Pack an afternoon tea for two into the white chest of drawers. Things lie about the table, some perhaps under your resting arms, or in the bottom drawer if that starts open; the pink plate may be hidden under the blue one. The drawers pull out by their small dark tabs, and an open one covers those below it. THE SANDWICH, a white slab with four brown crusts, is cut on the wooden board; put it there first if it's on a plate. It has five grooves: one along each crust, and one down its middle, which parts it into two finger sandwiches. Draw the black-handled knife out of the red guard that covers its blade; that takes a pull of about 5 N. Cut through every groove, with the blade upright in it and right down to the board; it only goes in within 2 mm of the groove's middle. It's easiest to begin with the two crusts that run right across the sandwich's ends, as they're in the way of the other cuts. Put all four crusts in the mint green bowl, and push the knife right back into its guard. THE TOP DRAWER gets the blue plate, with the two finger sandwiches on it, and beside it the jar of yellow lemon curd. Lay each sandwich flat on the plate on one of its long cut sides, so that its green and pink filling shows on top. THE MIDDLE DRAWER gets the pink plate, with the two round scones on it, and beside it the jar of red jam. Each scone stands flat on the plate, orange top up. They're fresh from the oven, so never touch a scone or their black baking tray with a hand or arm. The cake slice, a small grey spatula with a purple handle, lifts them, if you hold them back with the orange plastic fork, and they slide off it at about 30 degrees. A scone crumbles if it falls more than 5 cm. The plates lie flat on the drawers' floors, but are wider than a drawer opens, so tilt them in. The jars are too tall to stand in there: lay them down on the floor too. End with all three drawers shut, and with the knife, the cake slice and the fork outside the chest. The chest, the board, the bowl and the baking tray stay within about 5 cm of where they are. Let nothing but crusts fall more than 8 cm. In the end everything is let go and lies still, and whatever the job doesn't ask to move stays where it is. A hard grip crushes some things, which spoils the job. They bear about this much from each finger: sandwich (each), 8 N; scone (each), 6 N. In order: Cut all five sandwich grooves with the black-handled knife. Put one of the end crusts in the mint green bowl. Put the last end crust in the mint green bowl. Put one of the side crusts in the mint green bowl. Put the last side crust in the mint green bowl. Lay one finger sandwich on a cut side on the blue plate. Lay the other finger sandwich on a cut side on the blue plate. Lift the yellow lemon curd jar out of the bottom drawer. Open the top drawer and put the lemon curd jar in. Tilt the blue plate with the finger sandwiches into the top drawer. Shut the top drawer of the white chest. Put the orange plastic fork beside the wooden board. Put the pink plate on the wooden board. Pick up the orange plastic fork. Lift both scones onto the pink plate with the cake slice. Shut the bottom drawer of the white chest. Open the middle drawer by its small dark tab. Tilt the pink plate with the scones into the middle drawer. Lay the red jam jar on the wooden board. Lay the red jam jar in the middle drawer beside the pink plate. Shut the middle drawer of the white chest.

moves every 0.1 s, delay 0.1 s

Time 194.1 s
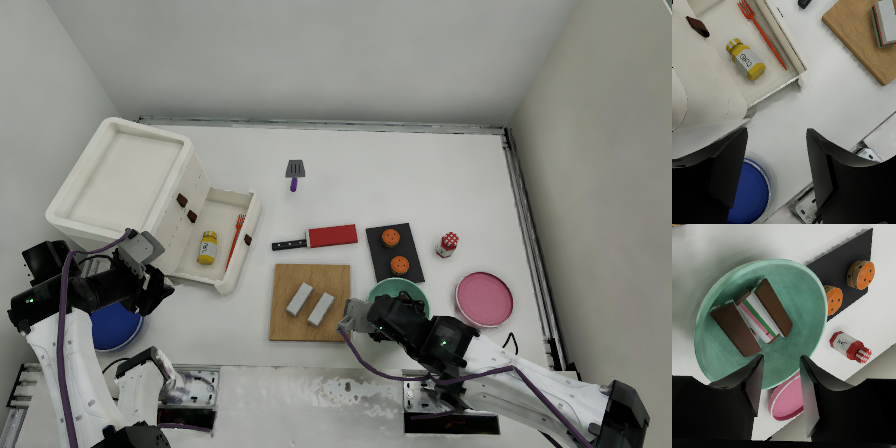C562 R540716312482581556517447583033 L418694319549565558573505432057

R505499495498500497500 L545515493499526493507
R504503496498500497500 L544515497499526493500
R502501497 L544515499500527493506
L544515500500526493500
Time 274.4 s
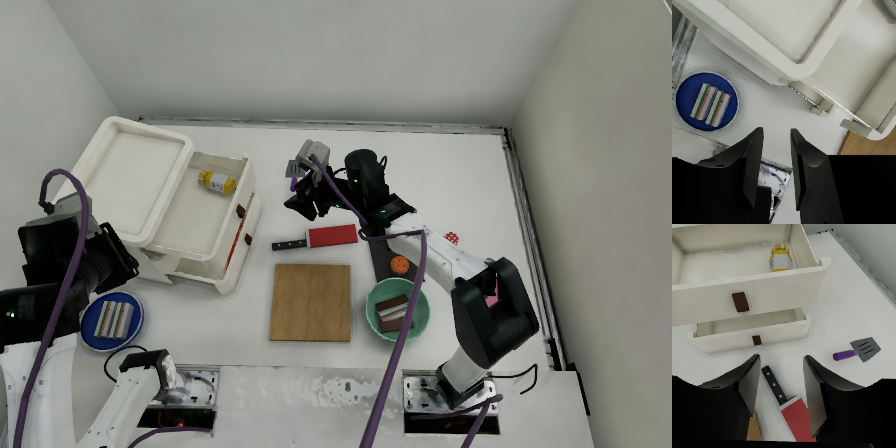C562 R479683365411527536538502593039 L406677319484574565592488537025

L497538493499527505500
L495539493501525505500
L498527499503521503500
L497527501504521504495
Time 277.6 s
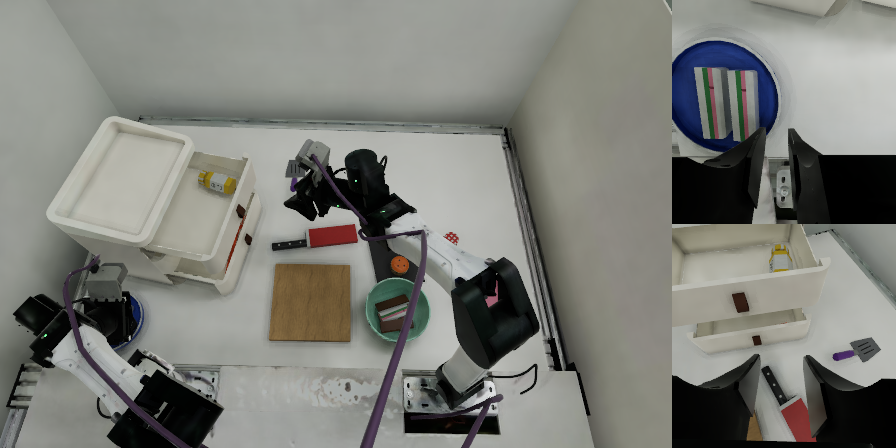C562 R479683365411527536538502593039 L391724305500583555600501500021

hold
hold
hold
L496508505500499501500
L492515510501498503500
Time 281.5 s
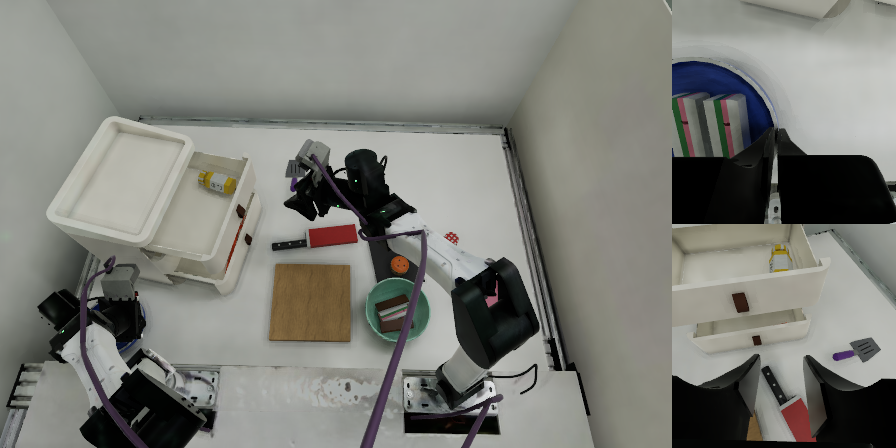C562 R479683365411527536538502593039 L394732308503584554600497499004

L500429482499496500497
L498430479498495500497
L497430478498494500497
L498429480499495500497
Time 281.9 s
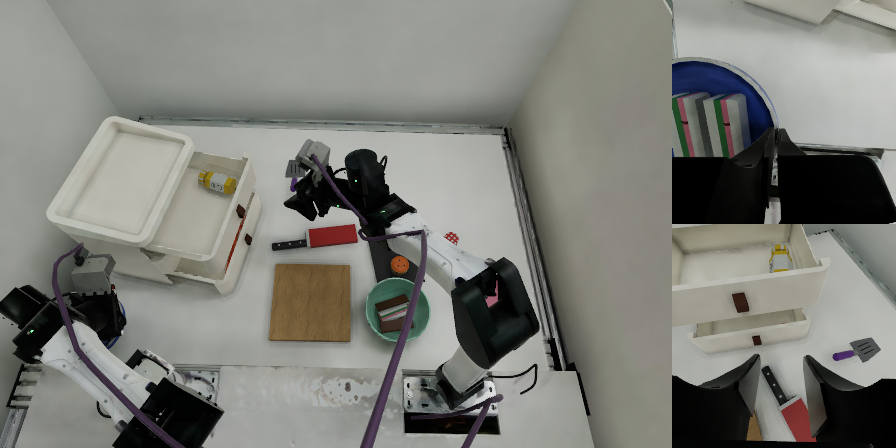C562 R479683365411527536538502593039 L391711303496584554600499509004

L499428483500494499497
L500428486500493499497
L506428497501495499497
L511428508501497500497
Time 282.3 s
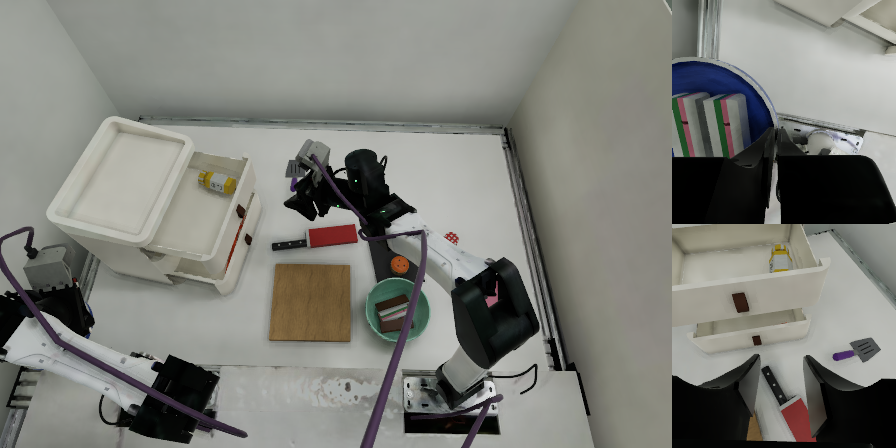C562 R479683365411527536538502593039 L387692298490585552598500520004

L519435524502504499497
L525441536503509499497
L528457538503511498497
L526468535502509498497
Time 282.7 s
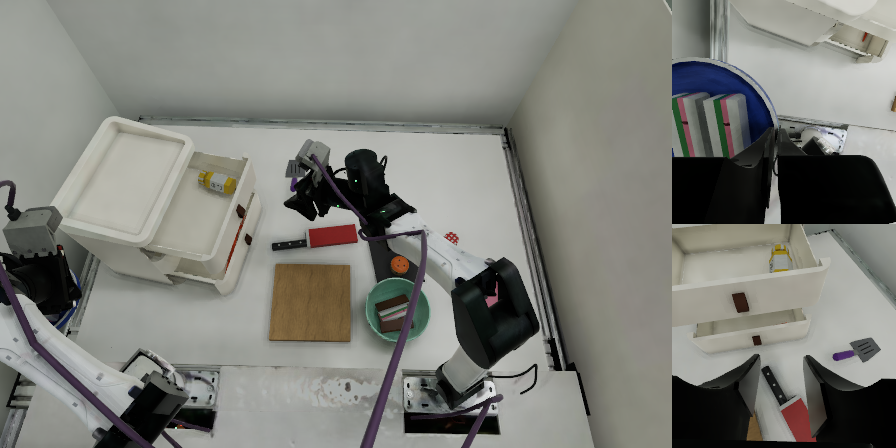C562 R479683365411527536538502593039 L392669307494583555600501510004

L523474531502508498497
L514479524503505500497
L514477525504506500497
L517477526505507500497
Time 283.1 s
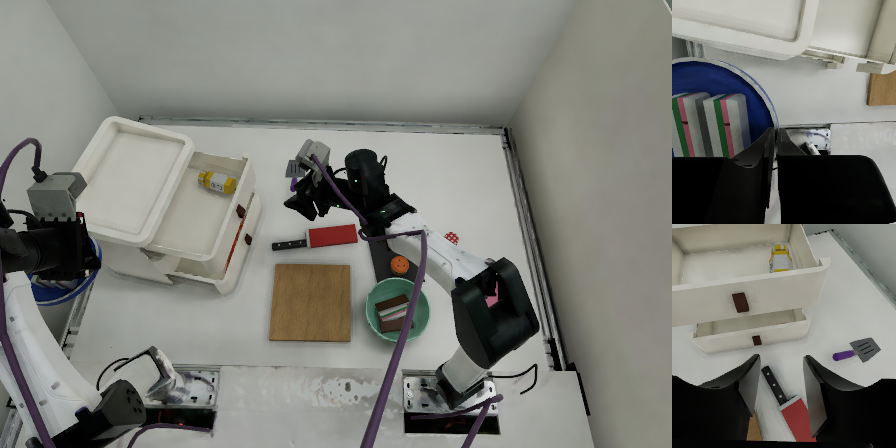C562 R479683365411527536538502593039 L400664316505584554600496497004

L522473533505511500497
L518478526505509500497
L519480526505507500497
L522482525506507500497
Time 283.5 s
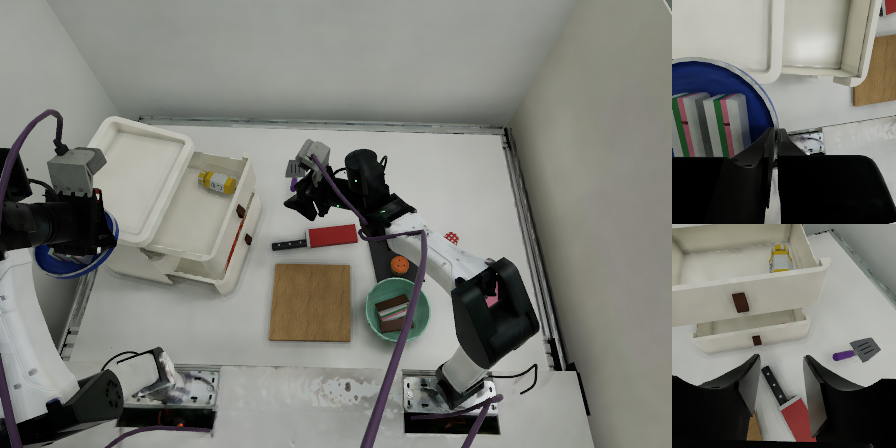C562 R479683365411527536538502593039 L407659325514584553599492485004

L529479530507510500497
L523481527507508500497
L523484527508506500497
L526486526509506499497
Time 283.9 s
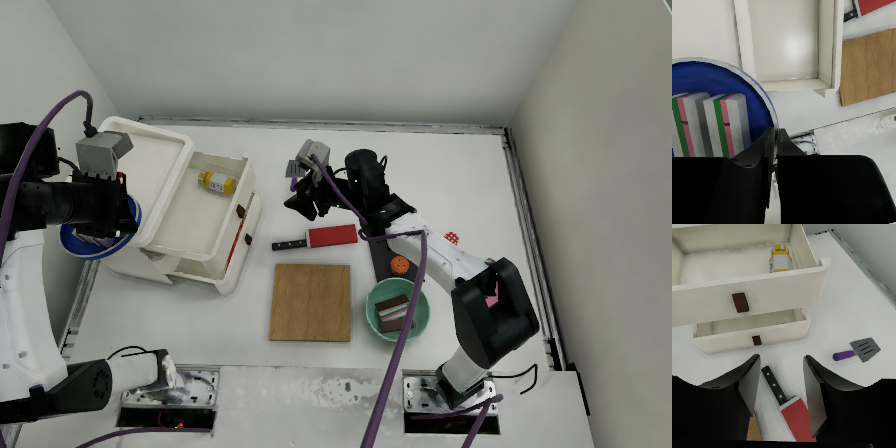C562 R479683365411527536538502593039 L416657331522584550596490475004

L535487528510508499497
L527486525510506499497
L528490524510505499497
L530494522510504498497
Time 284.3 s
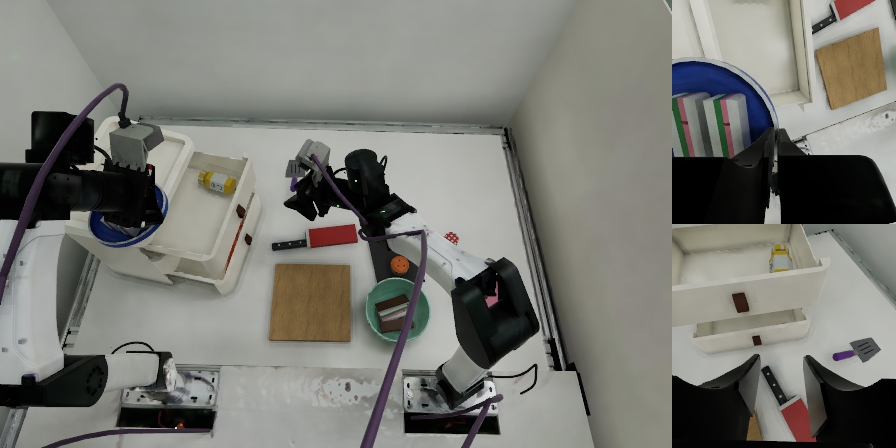C562 R479683365411527536538502593039 L426657336529583548593487466004

L538498521509506498497
L532500518508505498497
L531502518508504498497
L531502519509504498497
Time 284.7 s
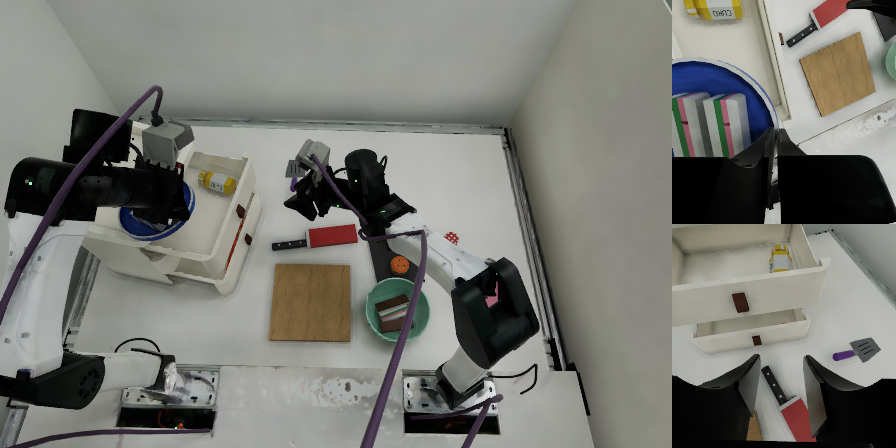C562 R479683365411527536538502593039 L437659339534581547590486459004

L535503519509505498497
L534500518509505497497
L525502517508503497497
L517504515507502498497
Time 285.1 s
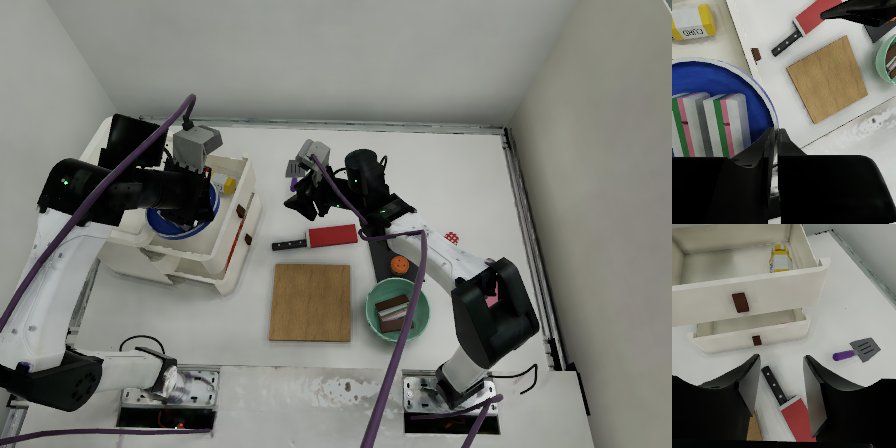C562 R479683365411527536538502593039 L447663340539580545587485453004

L512505512505502499497
L510502510506502499497
L509500510506503499497
L508500509506503499497
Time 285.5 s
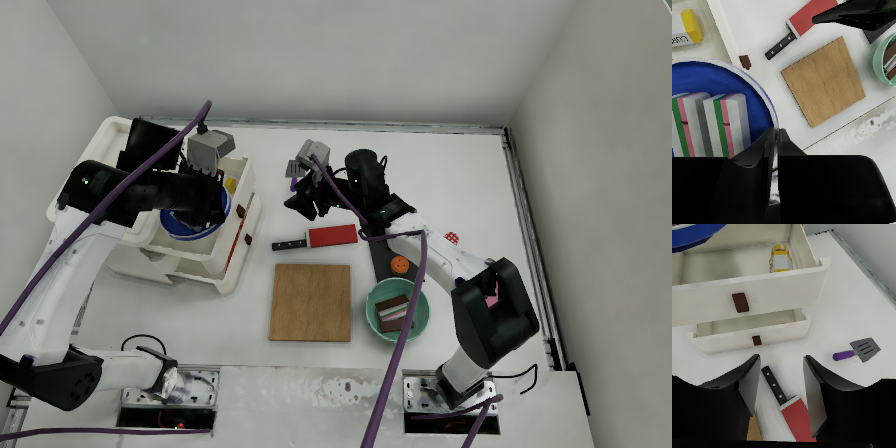C562 R479683365411527536538502593039 L451667341540581543586484451004

L508500508506503499497
L509500508506503499497
L509500508505503499497
L507496508506502499497
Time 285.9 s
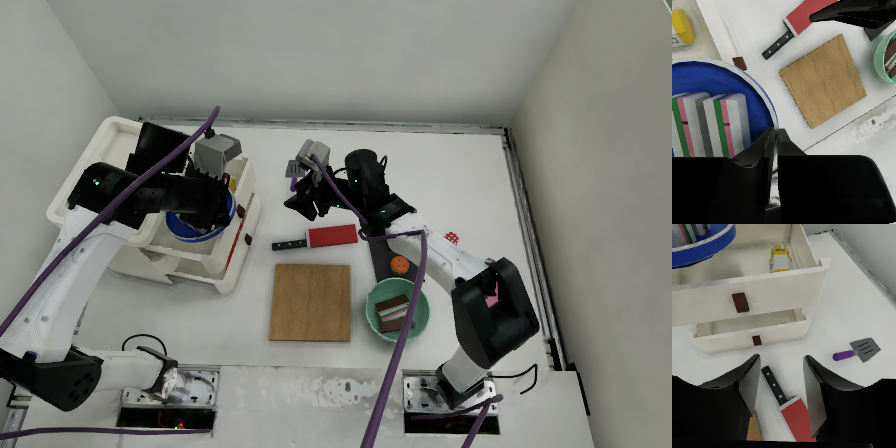C562 R479683365411527536538502593039 L452670341540581542585484450004

L505494509506501499497
L504493508506501499497
L503493508506501499497
L502494508506501499497
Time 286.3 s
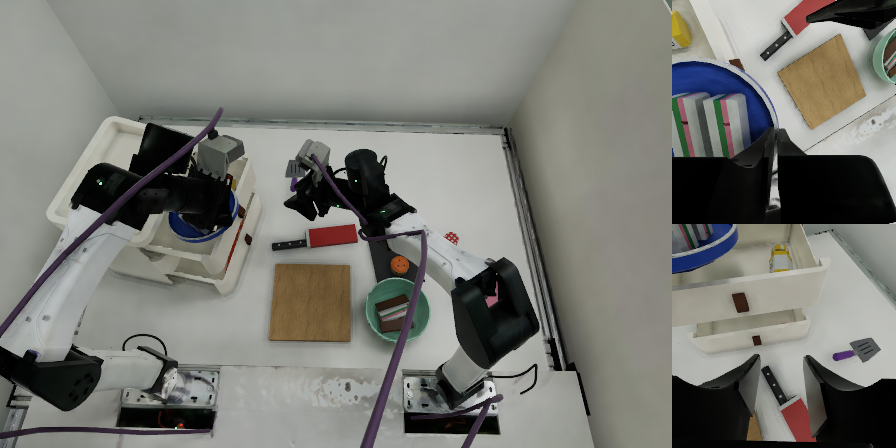C562 R479683365411527536538502593039 L453670341541581542584484449004

L502494508506501499497
L502494507505501499497
L501494505504501500497
L500495502503501500497
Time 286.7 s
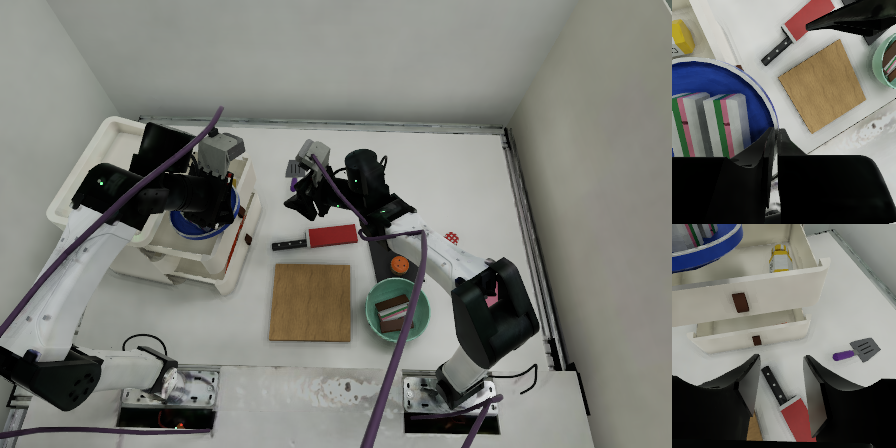C562 R479683365411527536538502593039 L454669342542580543584484449004

L500496501
L500497500
L499497500
L499497499
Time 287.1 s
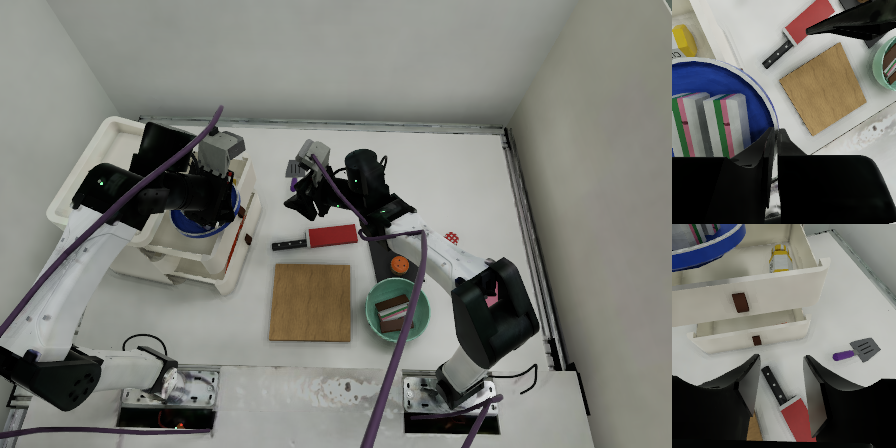C562 R479683365411527536538502593039 L454669343542579545584485448004

L499497499
L499497499
L499497499
L499497499
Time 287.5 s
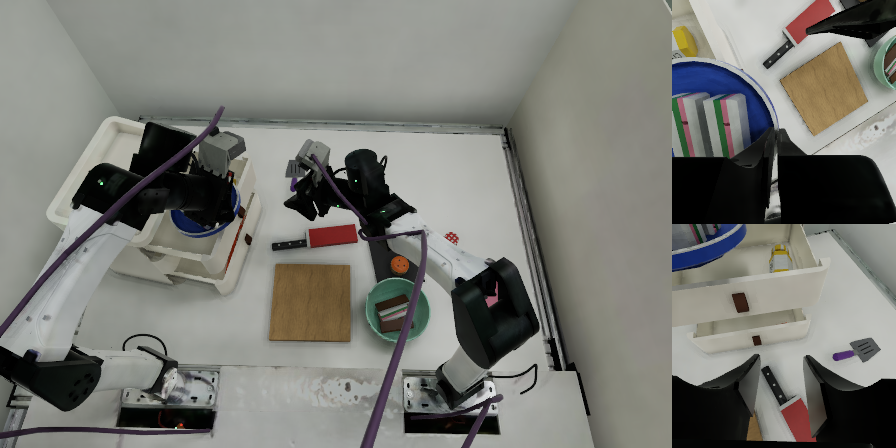C562 R479683365411527536538502593039 L454669343542579545584486447004

L500498499
L500497499
L500498499
L500498499
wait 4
L501495500503503494497
L502492500505507489497
L496498503505508486497
L491509506503508485497
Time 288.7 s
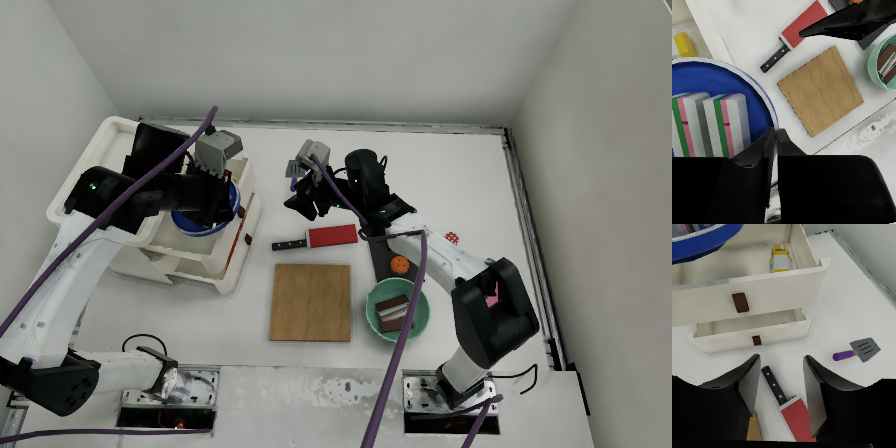C562 R479683365411527536538502593039 L454667343545577546582485446004

L487524508499505490497
L487532507497503494497
L487529505497504497497
L485523503498504498497
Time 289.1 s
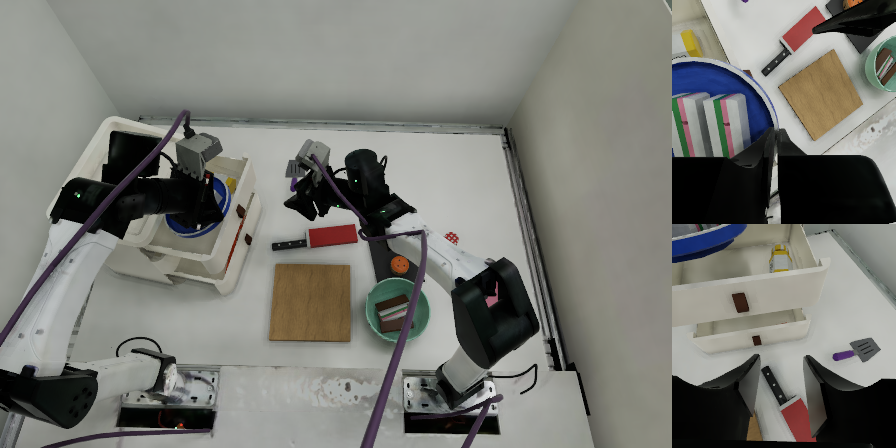C562 R479683365411527536538502593039 L448671344552572546580478445004

L482519506499504499497
L479521509500504500497
L475526509503504506497
L472530508505505512497
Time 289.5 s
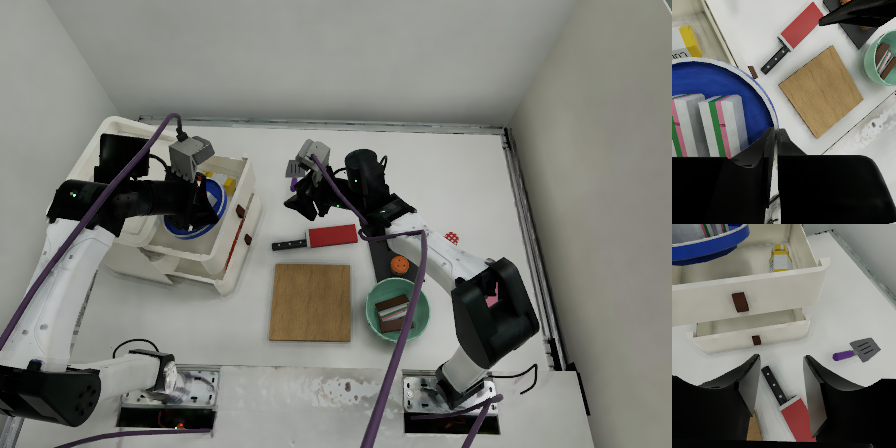C562 R479683365411527536538502593039 L445673344556570544577474442004

L476535506507507517497
L480535503508510519497
L487533500508512518497
L491532498507514517497
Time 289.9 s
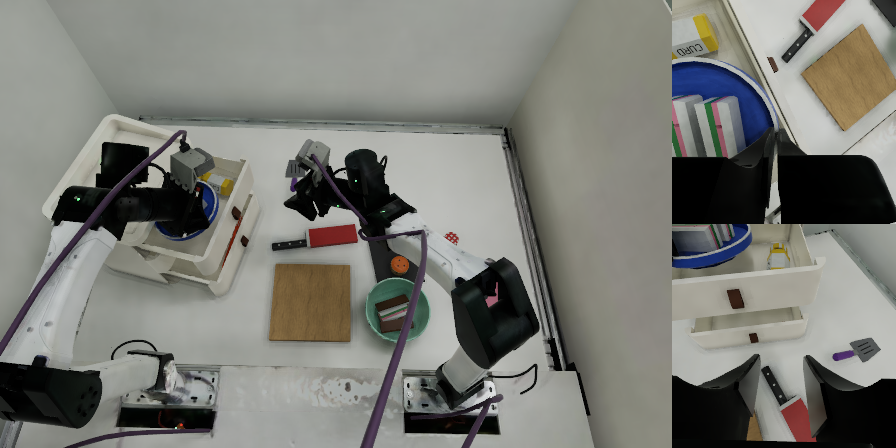C562 R479683365411527536538502593039 L438681345549575545576488437004

L496533498505514516497
L498534498504515515497
L500533496501511510497
L501532493498507506497
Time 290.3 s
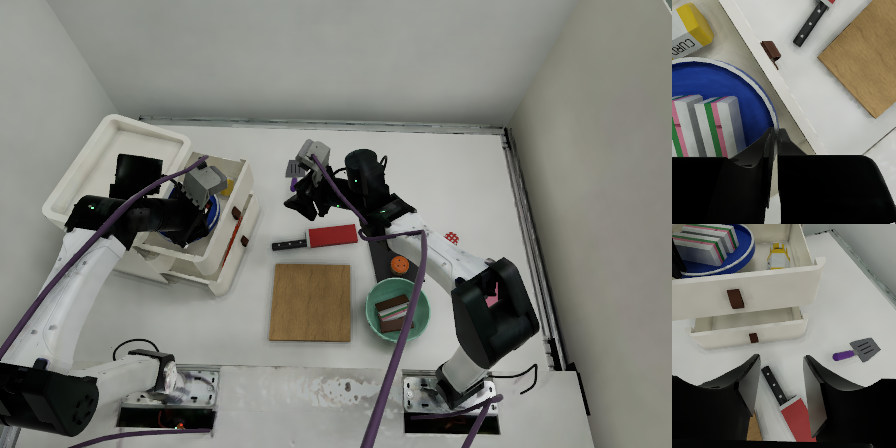C562 R479683365411527536538502593039 L437688344543580543568502427004

L500527495497503503497
L501523498496502502497
L501518500497501501514
L501515500497501500510
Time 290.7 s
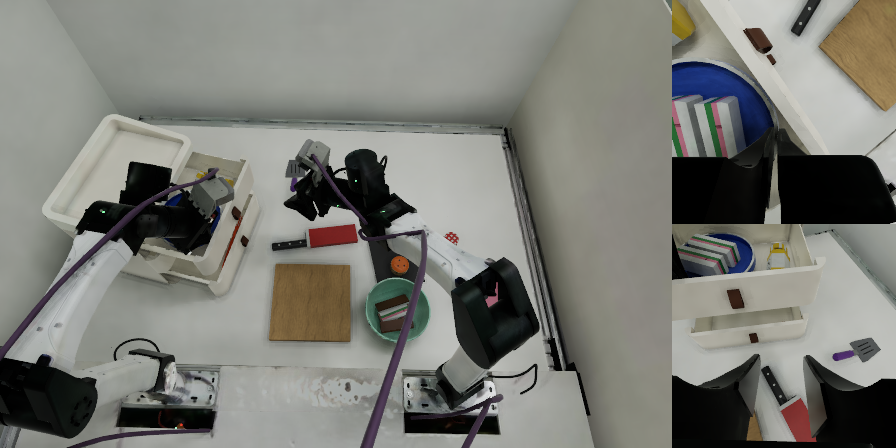C562 R479683365411527536538502593039 L437693343541582540566504425004

L501516499496501500508
L500517494494501500500
L500518492493501500500
L500519492493501500500
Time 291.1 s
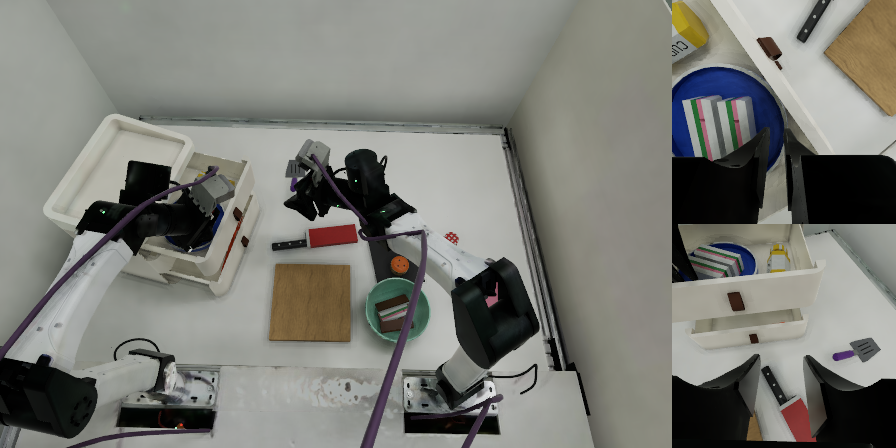C562 R479683365411527536538502593039 L437692345542580543566506425013

L500518492493501500500
L500516493494501500500
L498496489493500500500
L495478483493500500500
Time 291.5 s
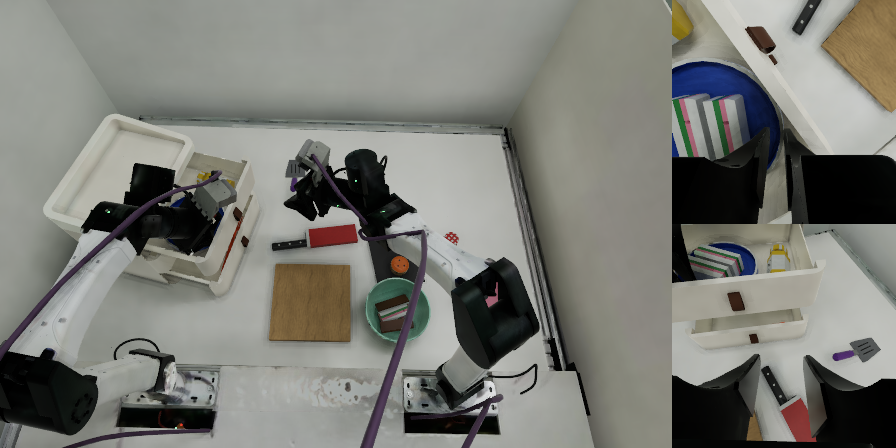C562 R479683365411527536538502593039 L437696343541582539565504424013

L495466483493500500500
L496458488495500500500
L496457495499500499500
L496457499501499498500
